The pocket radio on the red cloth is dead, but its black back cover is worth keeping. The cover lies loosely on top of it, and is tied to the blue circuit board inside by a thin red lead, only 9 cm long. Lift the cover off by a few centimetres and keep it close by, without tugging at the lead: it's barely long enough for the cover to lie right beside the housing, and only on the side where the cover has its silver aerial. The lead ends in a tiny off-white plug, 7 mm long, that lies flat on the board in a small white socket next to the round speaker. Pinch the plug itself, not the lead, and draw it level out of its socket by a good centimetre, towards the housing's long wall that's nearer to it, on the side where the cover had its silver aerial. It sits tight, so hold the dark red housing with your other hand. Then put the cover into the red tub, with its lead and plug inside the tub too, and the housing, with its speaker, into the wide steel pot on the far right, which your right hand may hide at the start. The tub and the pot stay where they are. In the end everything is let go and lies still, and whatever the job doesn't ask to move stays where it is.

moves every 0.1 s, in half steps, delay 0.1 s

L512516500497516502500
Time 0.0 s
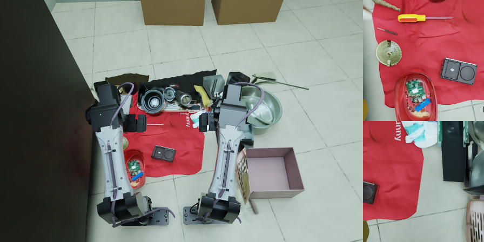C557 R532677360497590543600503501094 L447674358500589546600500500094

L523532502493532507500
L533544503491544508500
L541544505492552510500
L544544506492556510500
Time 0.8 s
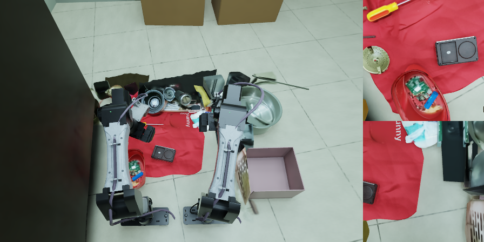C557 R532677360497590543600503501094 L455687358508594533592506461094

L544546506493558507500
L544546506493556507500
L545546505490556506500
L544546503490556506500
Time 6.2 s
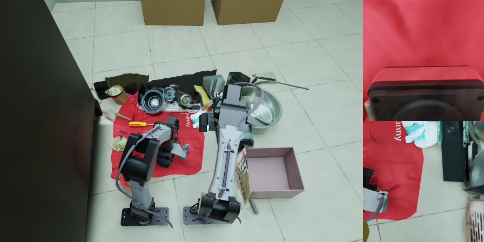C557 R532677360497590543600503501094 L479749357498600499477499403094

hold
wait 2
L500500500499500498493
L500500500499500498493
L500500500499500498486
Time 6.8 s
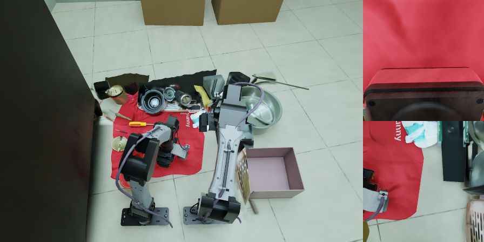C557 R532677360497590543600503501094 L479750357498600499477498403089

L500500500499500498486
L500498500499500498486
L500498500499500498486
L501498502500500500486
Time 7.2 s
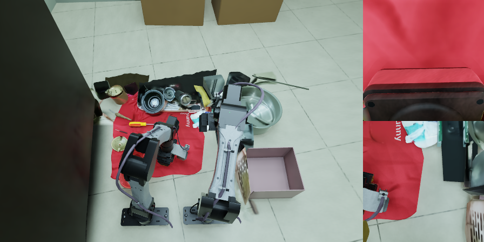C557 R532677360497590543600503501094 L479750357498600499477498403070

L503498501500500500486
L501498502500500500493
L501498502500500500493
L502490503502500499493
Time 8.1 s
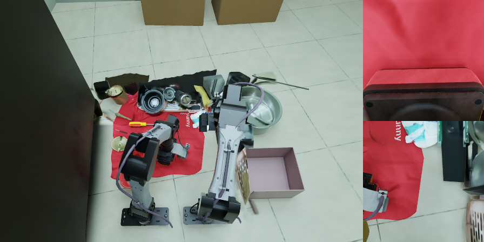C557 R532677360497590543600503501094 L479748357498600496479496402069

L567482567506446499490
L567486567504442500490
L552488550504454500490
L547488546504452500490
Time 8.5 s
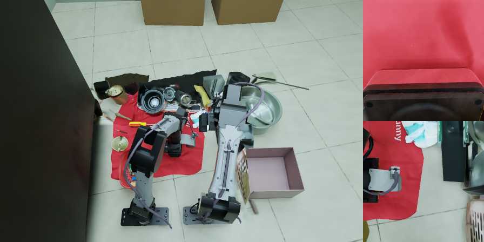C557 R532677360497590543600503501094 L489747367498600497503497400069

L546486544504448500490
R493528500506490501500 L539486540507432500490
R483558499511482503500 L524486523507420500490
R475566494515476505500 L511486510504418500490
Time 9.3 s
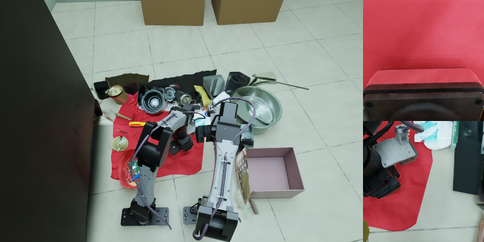C557 R528694360489586550599504515094 L496747373498600496567498426069

R468562494520466506500 L507486512506384501490
R468560494519468507500 L507488512506388501490
R466560495521466508500 L507488512506386501490
R466562495521466508500 L507486512506382501490
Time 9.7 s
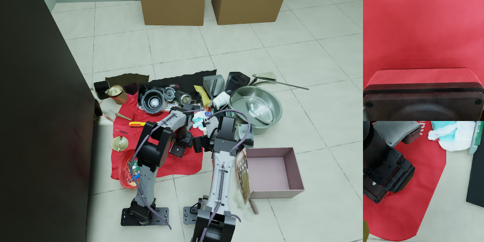C557 R525707360480581555596504529094 L496747374499600496595500470069

R466558495521468508500 L506486510506388501490
R466560495521466508500 L506486513506390501490
R465560496521466508500 L505488511506392501490
R465558493520468509500 L505486511506400501490
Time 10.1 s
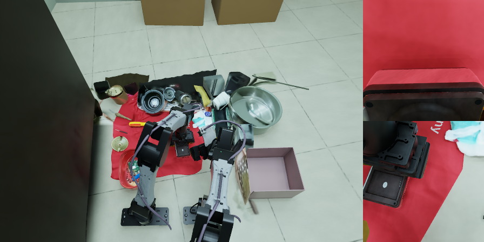C557 R520720360469575559590503543094 L496747374499600496597502523069

R466562495520466509500 L505492511506414501490
R470562497518468510500 L505496511506430501490
R474550495515472509500 L504498510504448502490
R476540496512474509500 L502504508504464502490
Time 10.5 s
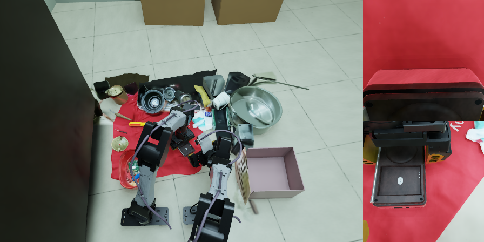C557 R517732359459569560583501555094 L496747375500600496581503559069

R479530501512478509500 L501508509504476502490
R482526502511480510500 L501508509504482502490
R486514499508484509500 L499506503504488502490
R488508500508486509500 L499504503504492502490
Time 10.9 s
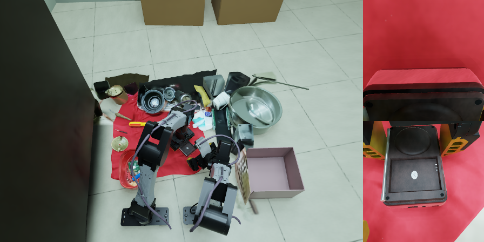C557 R514739359452566558578501562094 L496749376500600496574502568069

R489506502510488508500 L498504501502494503490
R491508501509488506500 L497504499
R491508501507488507500 L499506498
R492508502509490506500 L499506498
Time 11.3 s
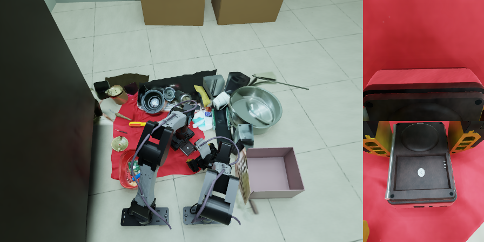C557 R513742360448563557575502566094 L496749376500600497573502569069

R492508502509490506500 L499506498
R491506501507490507500 L498506497
R493500500506492506500 L498506497
R496492500506494506500 L498506497
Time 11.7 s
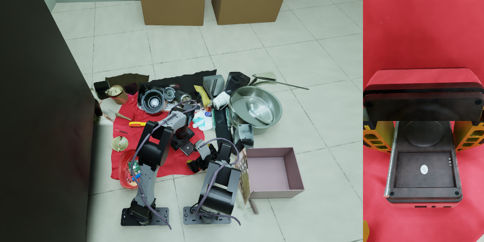C557 R513744360446562557573502568094 L497749376500600497572502569069

R497490502505496504500 L498506497
R497490502505496504500 L498506497
R497490502505498504500 L497506495
R497490502505498504500 L497504495
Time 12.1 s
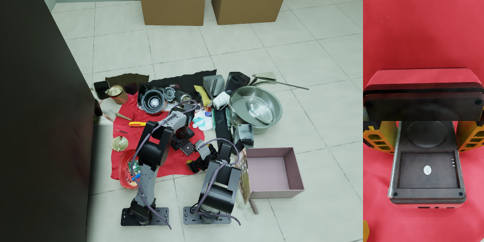C557 R512744360444561556572502569094 L497749376500600497572502570069

R498494501 L497504495
R498496501 L497504495
R500498500 L497504495
L497504495
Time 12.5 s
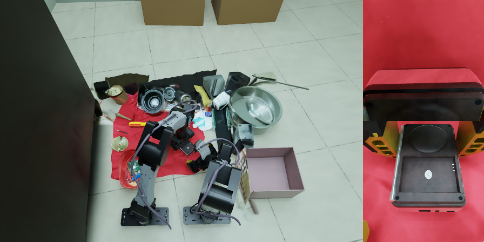C557 R512743360443559557571502570094 L497749376500600498572501570069

L497504495
L497504495
L497504495
L497504495
L497504495499500503520
L497504495499500503520
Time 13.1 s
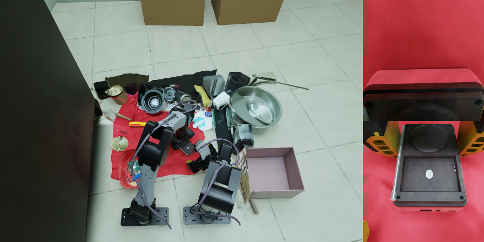C557 R512744360443559557571502570094 L497750376500600498572501570072

L496502498499500503513
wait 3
L494492509
L490486514
L488480522
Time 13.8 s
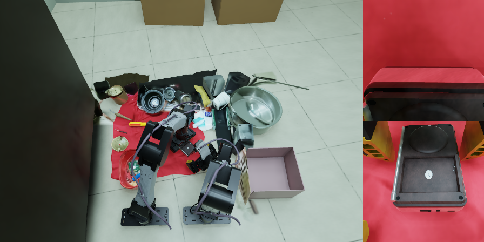C557 R512744360443559557571502570094 L496750375500600497571502570087

L485474528
L488470533
L484470536
L489478528
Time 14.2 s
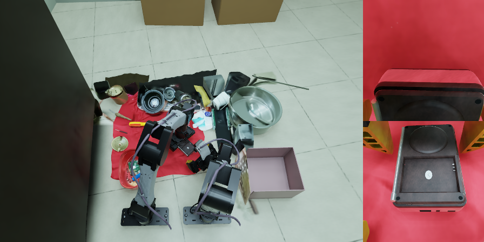C557 R512743360443559557571502570094 L495748377499600497571504570087

L492484521
L496488517
L496488517
L496488517
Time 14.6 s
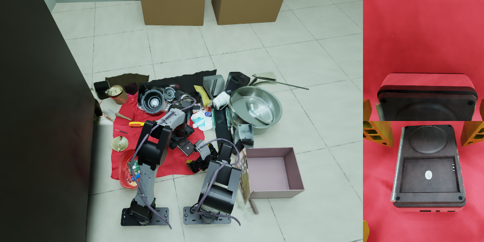C557 R512743360443559557571502570094 L494747378498600497572503570087

L496488517
L498490513
L499496506
hold
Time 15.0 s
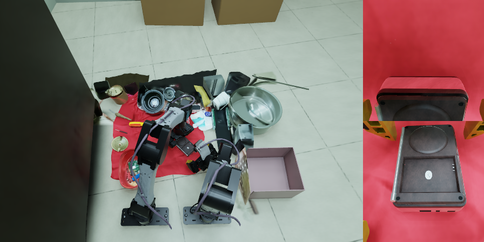C557 R512743360443559557571502570094 L494746380499600498572502570087

hold
hold
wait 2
L502500499499500498495
L502500499499500498495
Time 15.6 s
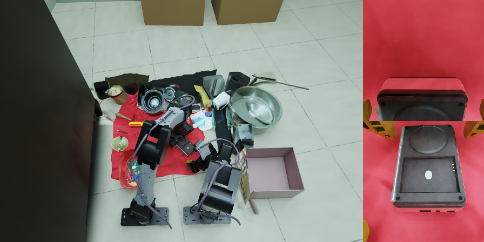C557 R512743360443559557571502570094 L494746380499600498572502569086

L503500501500500500490
L503500501502500499490
L502500499500500500490
L502500499500500500490
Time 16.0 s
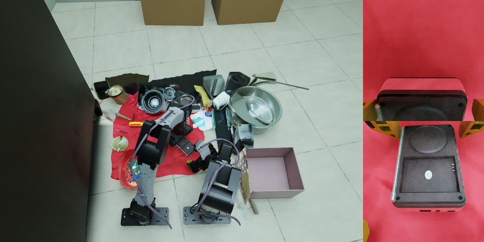C557 R512743360443559557571502570094 L494746380499600498572502569073

L502500499500500500490
L502500499500500500490
L502500499500500500495
L500500500500500500495
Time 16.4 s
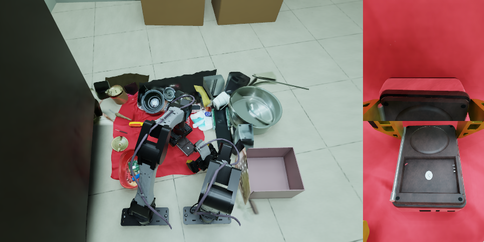C557 R512743360443559557571502570094 L494746380499600498572502569068

L500484500500500500495
L500466500500500500505
L499448503
L499436506
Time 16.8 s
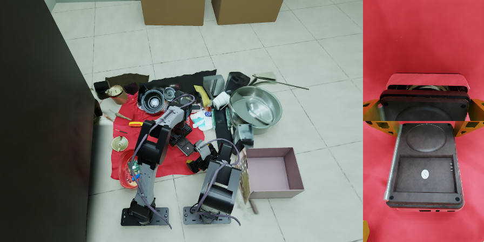C557 R512743360443559557571502570094 L493744379498600496572504569068

L490430504509500495500
L484422501512500493500
L468434494517500490500
L457452484521500485500
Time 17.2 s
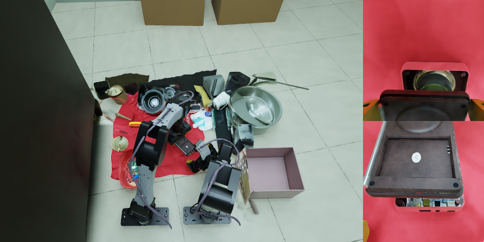C557 R512743360443559557571502570094 L491737378499600495571504570068

L451482469518502484500
L448502462513504487500
R495506508 L455516462512504488500
R490512511 L462520465513504487500
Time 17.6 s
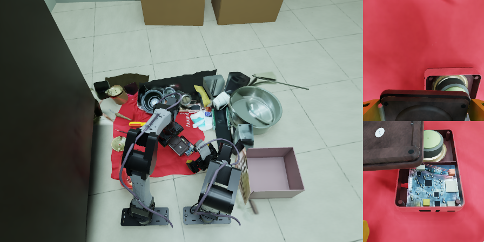C557 R512743360443559557571502570094 L484735376505600504570494571068

R485522509 L467522469513506487500
R479528504489500505500 L473520472512506488500
R481526500489500505500 L481514477508506490500
R482522502489502505500 L491512482506504494500
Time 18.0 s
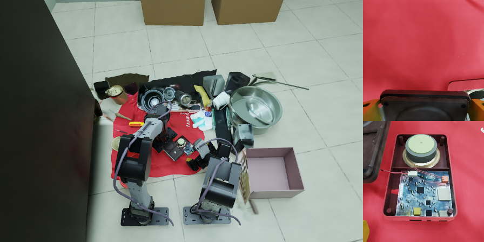C557 R512744363444558559571497570094 L477741371511599510570485570068

R483520503490502504500 L495512489504504495500
R484520501490500504500 L496510490505504497500
R486518497490500504500 L496506490
R487516498491500505500 L498508489
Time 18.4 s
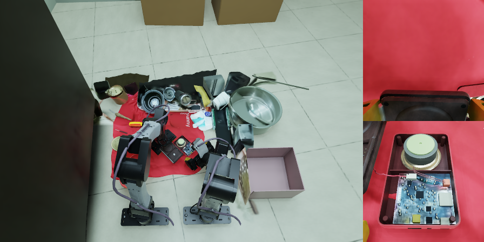C557 R510746364444558559572498570094 L476744371514598511570483569068

R486514499493500504500 L498510492
R486514499491500505500 L498514492
R485514498490500504500 L496518490
R486512497490500504500 L498516489
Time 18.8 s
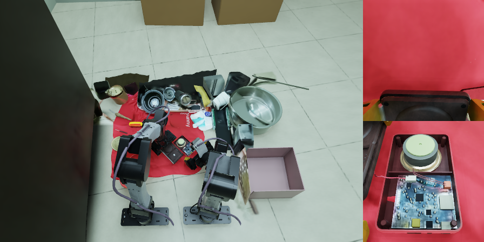C557 R510747365444558559572498570094 L476745371514598513570481568068

R489510497492500502500 L497514488
R492510498495500503500 L497512488
R492510498495500503500 L497512488
R491510496493500504500 L497512488
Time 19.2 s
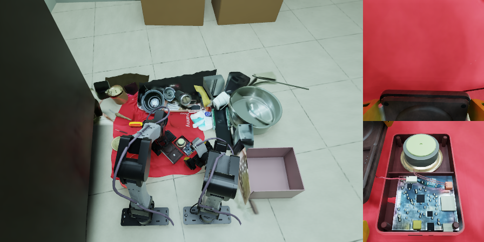C557 R509747365444558559572498570094 L476746371514598513570481568068

R492508495493500504500 L497512488
R496504498 L498508489
L499504494
hold
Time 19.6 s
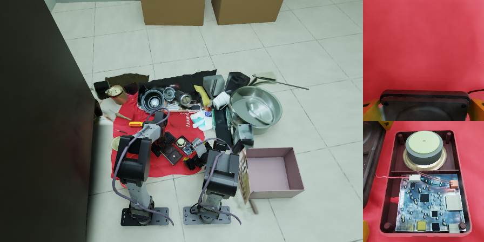C557 R508748365443559558572501569094 L476747370514598512571481568068

hold
hold
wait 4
R499498503502500499492 L500498500500498500514
R499498503502500499492 L498498501500498500511
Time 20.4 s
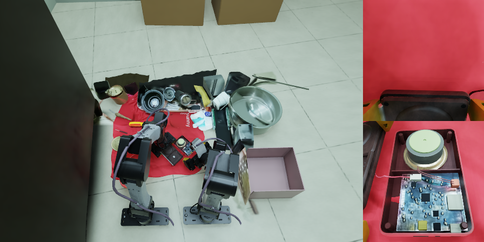C557 R508748365443559557572502569092 L476747369514598512571481568071

R501498502500500500484 L498498501500498500506
R501498502500500500484
R502498503502500499484
R502498503502500499484
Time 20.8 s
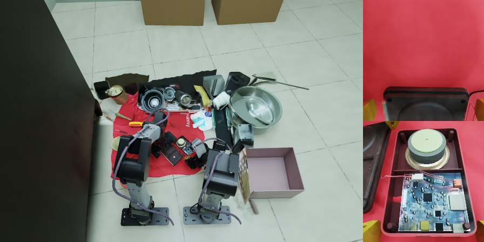C557 R508748364443559557572502570071 L476747369514598512571481568079

R502498503502500499484
R502498503502500499484
R502498503502500499492
R502498503502500499492
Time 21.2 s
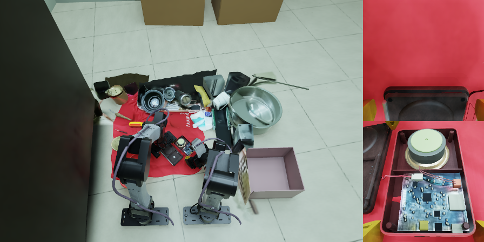C557 R508748364443559557572502570068 L476747369514598512571481568079

R502498503502500499492 L501490502
L501482502
R502498503 L503464501503512501500
L505448504507524500500
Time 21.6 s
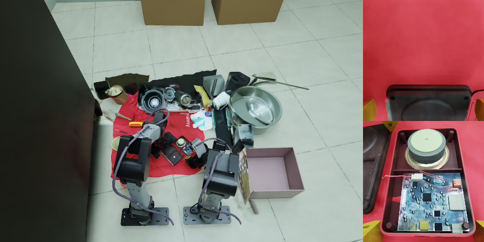C557 R508748364443559557572502570068 L476747368514599510571483569079

L510446517520538502493
L514456522527546502493
L518470515526550505491
L519482507525552506494
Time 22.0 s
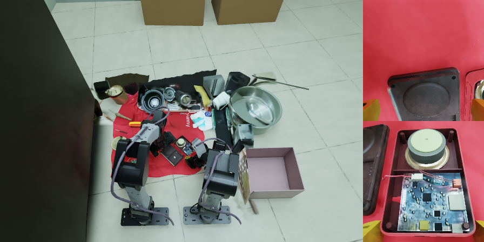C557 R508748364443559557572502570068 L476742368515598513580480557072

L521492496523556507491
L522494494521556508493
L525494494522556510491
L525492494524556509494
